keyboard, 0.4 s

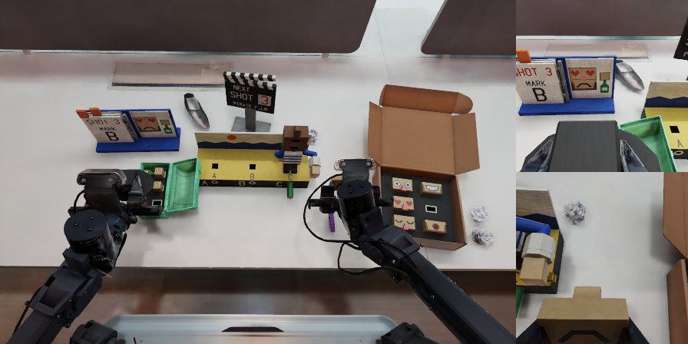R 200 719 336, 2 62 79, 100 -3 -1, 50. L -256 644 309, 1 31 95, 100 -4 0, 36. Camera 876, 1 89 46, 100 -1 0

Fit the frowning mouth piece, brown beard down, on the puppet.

R> a50 r2 w4 i14 l1 x42 L> x6
